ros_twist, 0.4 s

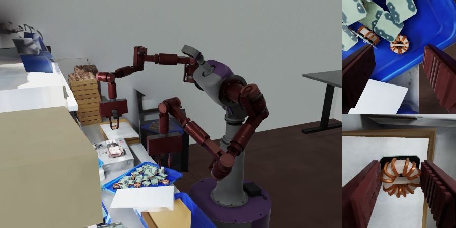R 721 -179 127, 0 3 -100, 100 6 0, 33. L 577 342 102, -2 -2 -100, -100 4 2, 43. Base. Head 0 55. Camera 1018 1663 873, -32 -88 -34, -94 34 0

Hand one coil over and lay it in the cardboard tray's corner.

right_twist: {linear: {x: -0.002, y: -0.017, z: -0.071}, angular: {x: -0.09, y: 0.03, z: 0.00}}
right_gripper: {position: 0.021}
left_twist: {linear: {x: -0.008, y: 0.016, z: -0.077}, angular: {x: 0.06, y: -0.04, z: -0.03}}
left_gripper: {position: 0.043}
cmd_vel: {linear: {x: 0.000, y: 0.000}, angular: {z: 0.011}}
head: {pan: 0.00, tilt: 0.00}
